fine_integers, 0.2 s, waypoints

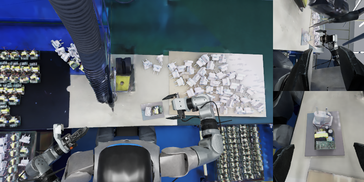R 171 -189 57, -16 77 -61, 99 13 -10, 82. L 87 166 120, 60 -79 -11, 7 -9 99, 31. Camera 151 9 851, 13 -7 -99, -1 -100 7
17134,-18895,5731,-15723,-17018,-6563,8220,8748,16550,11956,16172,5521,4845,3117

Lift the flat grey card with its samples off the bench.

17314,-18686,5805,-15653,-16941,-6724,8220,6710,10350,10074,15898,3706,3262,2067
